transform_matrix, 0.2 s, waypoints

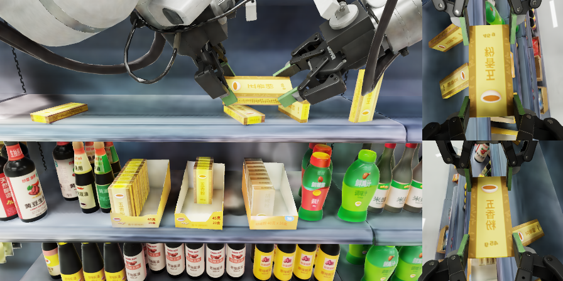R 409 -104 433, 36 72 -60, 86 -1 50, 57. L 410 -4 433, 43 -52 -74, -86 1 -50, 56. Camera -74 27 520, 93 1 -37, 1 -100 0
right matrix: -0.357 0.864 0.355 0.409 0.695 -0.009 0.719 -0.104 0.624 0.503 -0.597 0.433; gripper: 0.057
left matrix: -0.267 -0.864 0.427 0.410 -0.856 0.009 -0.517 -0.004 0.443 -0.503 -0.742 0.433; gripper: 0.056

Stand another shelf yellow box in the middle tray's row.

right matrix: -0.363 0.865 0.346 0.406 0.693 0.001 0.721 -0.100 0.623 0.501 -0.600 0.434; gripper: 0.086
left matrix: -0.262 -0.866 0.425 0.408 -0.855 0.004 -0.519 -0.006 0.448 -0.500 -0.742 0.433; gripper: 0.043
